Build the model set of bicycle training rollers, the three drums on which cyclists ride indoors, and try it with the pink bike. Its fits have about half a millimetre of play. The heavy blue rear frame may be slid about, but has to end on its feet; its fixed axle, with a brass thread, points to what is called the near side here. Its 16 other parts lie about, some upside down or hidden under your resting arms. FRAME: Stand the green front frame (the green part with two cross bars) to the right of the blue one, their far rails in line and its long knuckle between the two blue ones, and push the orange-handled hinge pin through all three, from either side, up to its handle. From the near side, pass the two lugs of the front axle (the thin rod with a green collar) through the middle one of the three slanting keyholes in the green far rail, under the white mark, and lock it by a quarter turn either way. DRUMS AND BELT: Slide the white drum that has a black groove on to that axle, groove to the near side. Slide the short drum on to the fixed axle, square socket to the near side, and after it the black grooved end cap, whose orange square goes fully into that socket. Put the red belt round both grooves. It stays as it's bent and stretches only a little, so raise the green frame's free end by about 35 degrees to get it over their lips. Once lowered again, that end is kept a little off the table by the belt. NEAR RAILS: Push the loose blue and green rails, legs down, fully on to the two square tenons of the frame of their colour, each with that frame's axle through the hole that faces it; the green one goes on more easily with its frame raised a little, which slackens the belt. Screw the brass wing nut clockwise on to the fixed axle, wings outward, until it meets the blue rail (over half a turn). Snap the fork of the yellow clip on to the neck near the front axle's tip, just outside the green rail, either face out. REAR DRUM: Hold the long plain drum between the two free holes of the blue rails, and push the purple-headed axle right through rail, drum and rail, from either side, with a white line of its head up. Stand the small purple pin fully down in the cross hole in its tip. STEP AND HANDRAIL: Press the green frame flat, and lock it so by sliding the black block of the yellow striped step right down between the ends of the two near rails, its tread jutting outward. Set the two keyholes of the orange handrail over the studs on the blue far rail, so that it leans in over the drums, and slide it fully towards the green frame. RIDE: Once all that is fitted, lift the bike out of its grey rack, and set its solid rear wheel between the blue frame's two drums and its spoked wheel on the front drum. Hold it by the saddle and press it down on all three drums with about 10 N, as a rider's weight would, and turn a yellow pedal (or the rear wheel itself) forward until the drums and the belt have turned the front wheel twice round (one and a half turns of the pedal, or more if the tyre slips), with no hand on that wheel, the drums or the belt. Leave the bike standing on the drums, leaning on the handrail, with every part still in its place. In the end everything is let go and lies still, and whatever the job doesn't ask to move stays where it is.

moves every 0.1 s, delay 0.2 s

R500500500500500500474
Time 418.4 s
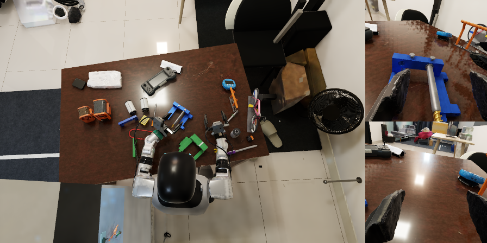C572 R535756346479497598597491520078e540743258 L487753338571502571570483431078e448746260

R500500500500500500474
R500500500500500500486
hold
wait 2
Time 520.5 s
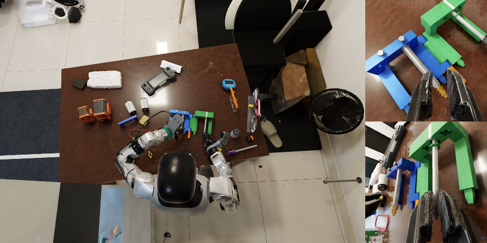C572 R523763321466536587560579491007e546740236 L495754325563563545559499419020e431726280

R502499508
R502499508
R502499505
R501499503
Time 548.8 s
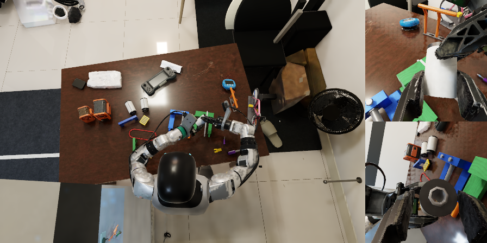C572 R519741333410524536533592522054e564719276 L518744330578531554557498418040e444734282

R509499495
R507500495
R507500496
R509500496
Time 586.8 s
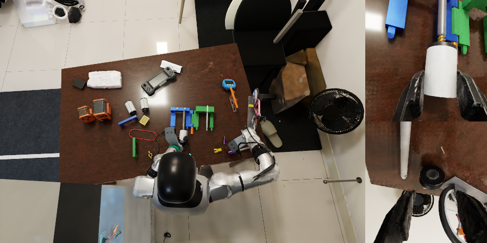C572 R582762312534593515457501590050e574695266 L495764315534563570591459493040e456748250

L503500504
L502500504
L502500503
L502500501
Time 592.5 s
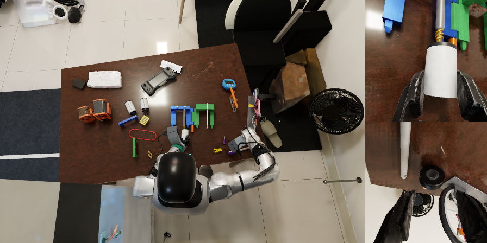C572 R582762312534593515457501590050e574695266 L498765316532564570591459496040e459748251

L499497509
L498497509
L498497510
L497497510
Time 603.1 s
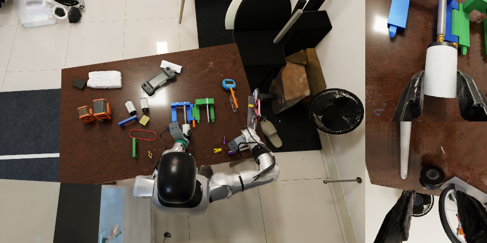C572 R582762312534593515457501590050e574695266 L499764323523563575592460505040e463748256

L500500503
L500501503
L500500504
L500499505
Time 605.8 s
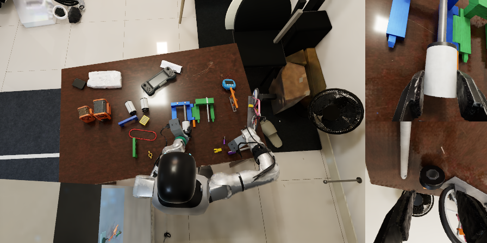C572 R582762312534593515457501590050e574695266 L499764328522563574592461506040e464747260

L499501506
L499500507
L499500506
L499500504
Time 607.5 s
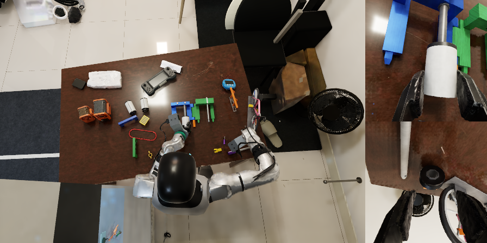C572 R582762312534593515457501590050e574695266 L498764336526561575589454506040e463746265

L498500517501500487500
L498500514500500489500
L498500514500500489500
L498500514501500489500
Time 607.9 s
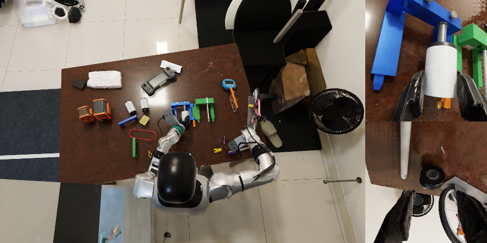C572 R582762312534593515457501590050e574695266 L498764342536555576580440505040e462745268

L498500509501500493500
L499500507500500497500
L499500507
L498500508
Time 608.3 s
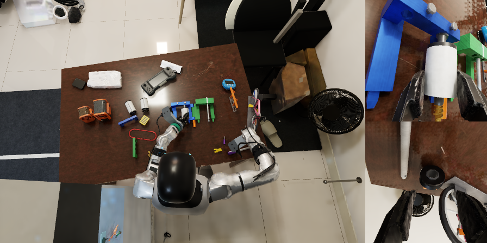C572 R582762312534593515457501590050e574695266 L498764347541550576573432505040e461744271

L498500508
L498500508
L498500508
L499500505
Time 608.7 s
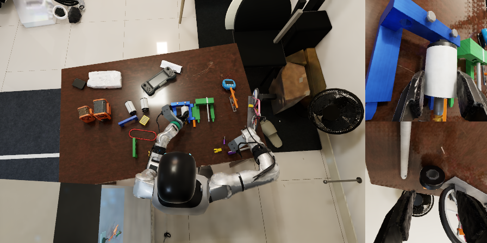C572 R582762312534593515457501590050e574695266 L498764349541550576573432505040e461743273

L499500503
L498500502
L498500501
L498500501
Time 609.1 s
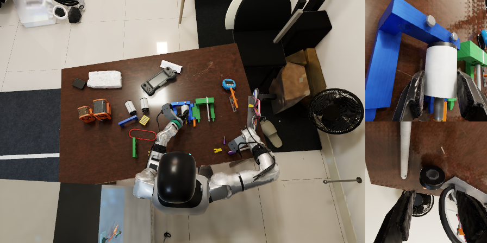C572 R582762312534593515457501590050e574695266 L498764350542550576573432505040e461742275

L498500501
L498500501
L498500501
L498500501
L498500501
L498500501
L498500501
L498500501
L499500501500500500514
L499500501500500500514
L500499500500500500509
hold
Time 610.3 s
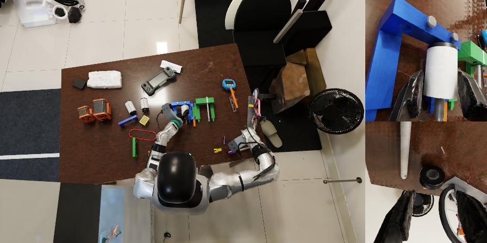C572 R582762312534593515457501590050e574695266 L498764351542550576573432505048e461742275

hold
hold
hold
hold
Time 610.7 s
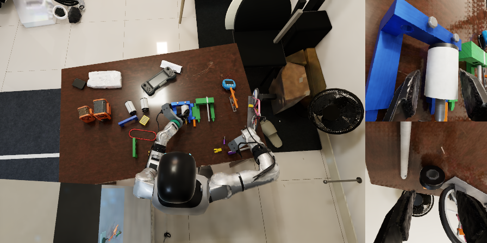C572 R582762312534593515457501590050e574695266 L497764351541551576573432506052e461742275

hold
L501501496
L502502492
L502502488500500504500
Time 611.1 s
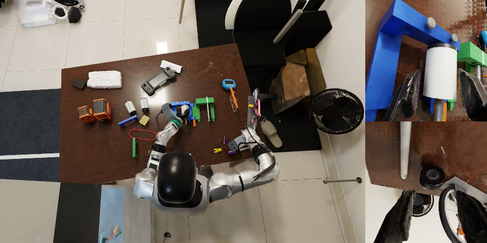C572 R582762312534593515457501590050e574695266 L497764351541550576573432505052e461742274

L503501486500499508500
L504500485501499511500
L503500487501499511500
L502500489500500510500
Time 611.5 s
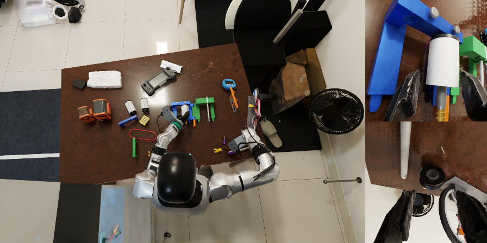C572 R582762312534593515457501590050e574695266 L498764346537553576577437507052e462744271

L502501493500500507500
L502502492500500507500
L502503491500499507500
L502502491500499508500
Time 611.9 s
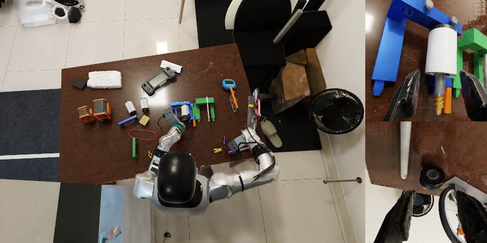C572 R582762312534593515457501590050e574695266 L498764343531556577583444507052e463744269

L502502491500500508500
L501502494500500506500
L502502495500500503500
L502502497
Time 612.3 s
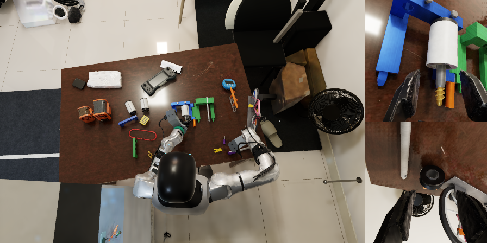C572 R582762312534593515457501590050e574695266 L498764341527558577586450508052e464745268

L501502498
L500502499
L501502499
L501502499
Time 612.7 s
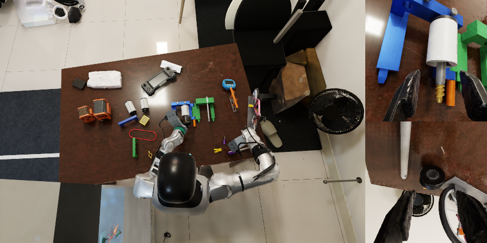C572 R582762312534593515457501590050e574695266 L498764341526558577587451508052e464745268

L501502498
L501502498
L501502499
L501502499
L501502499
L501502499
L501502499
L501502498
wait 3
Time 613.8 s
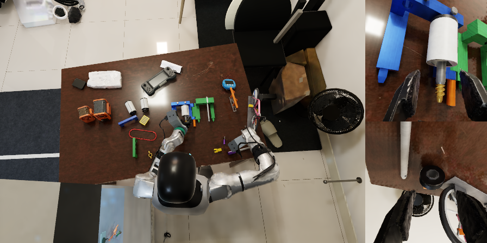C572 R582762312534593515457501590050e574695266 L498764341525558577587452508052e464745268

hold
L500500500500500500460
L500499500500500500460
L500499500500500500461
L500499500500500500480
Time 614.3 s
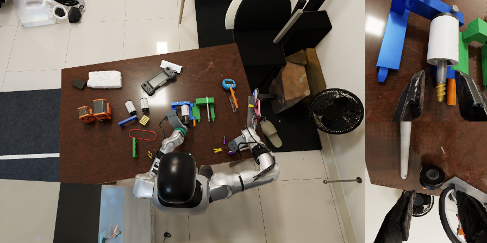C572 R582762312534593515457501590050e574695266 L499764340525558577587452508030e464745267

L499500500500500500490
L499500500500500500490
L499500500500500500490
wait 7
L498500496500502501490
L496500492500505500490
L496500488500507500490
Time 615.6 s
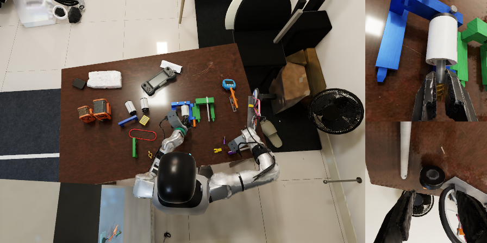C572 R582762312534593515457501590050e574695266 L499764340526558577587452507012e463745267

L496500487499508499490
L497500486499508499490
L498501486499508499490
L498500486500508499490
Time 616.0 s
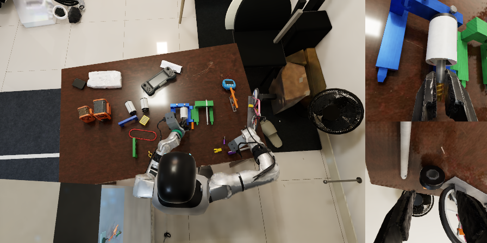C572 R582762312534593515457501590050e574695266 L496764336532558575588453499012e459746265

L498500486499509498490
L498501485499509498490
L498501485499508498490
L500501489499506498490
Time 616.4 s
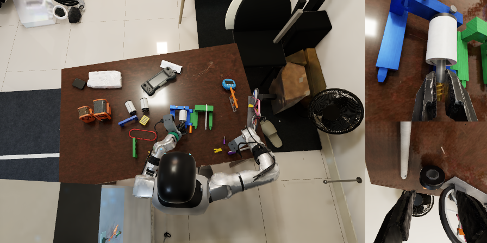C572 R582762312534593515457501590050e574695266 L494764332538558572588453491012e454747263

L501501491499505498490
L500501491499505498490
L500501489499506498490
L501501492499505498490
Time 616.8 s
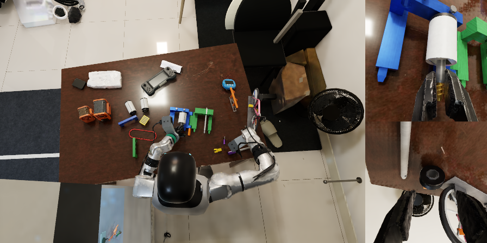C572 R582762312534593515457501590050e574695266 L493764329542558570587453487012e451747261

L502501492499504498490
L501501492499504498490
L502501494499503498490
L503501497498501498490
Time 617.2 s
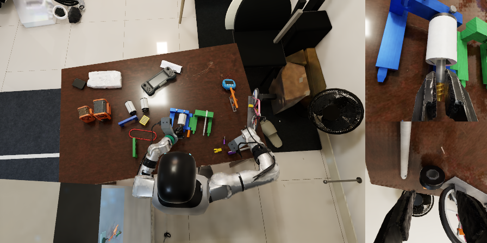C572 R582762312534593515457501590050e574695266 L492764327545557569586452483012e449746260

L503501498
L503501498
L503501498
L503501498
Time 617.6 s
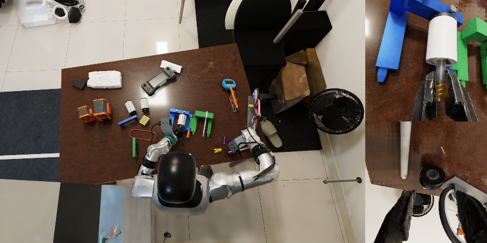C572 R582762312534593515457501590050e574695266 L492764327545558568586452484012e449746260

L503501498
L503501498
L503501498
L502501499
L502501499
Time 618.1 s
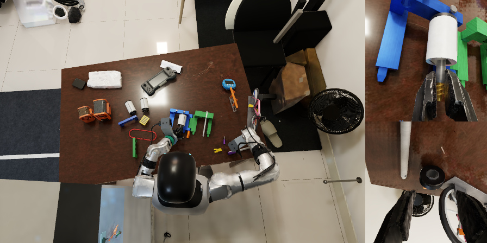C572 R582762312534593515457501590050e574695266 L492764327545558568586452484012e449746260

L502501499
L502501499
hold
hold
